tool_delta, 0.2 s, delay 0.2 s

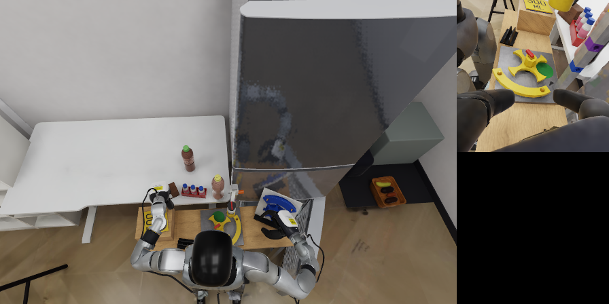R 191 1173 338, -84 53 12, -2 -25 97, 45, tips -18 93 191, -20 151 199, -18 100 111, -38 101 108, -57 105 101. L -268 1205 469, 25 96 9, -32 0 95, 52, tips 10 89 194, 11 156 199, 12 102 112, 31 108 109, 50 113 101. Camera 1278, 2 85 53, 100 -2 0

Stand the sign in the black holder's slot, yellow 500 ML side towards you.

R500500500500500500509t500501500i500499500m500500500l500500500 L526494461510511506507t500500500i500500500l500500500
